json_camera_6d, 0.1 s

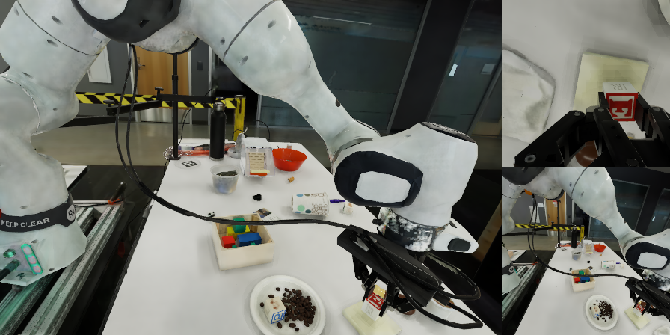R 240 262 472, -8 91 41, -59 -38 71, 29. Camera 463, 9 -91 -40
{"arm": {"position": [0.240, 0.262, 0.472], "rotation": [-0.803, 0.190, -0.565, -0.591, -0.375, 0.714], "gripper": 0.029}}

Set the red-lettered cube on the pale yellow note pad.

{"arm": {"position": [0.245, 0.265, 0.474], "rotation": [-0.821, 0.159, -0.548, -0.562, -0.385, 0.732], "gripper": 0.000}}
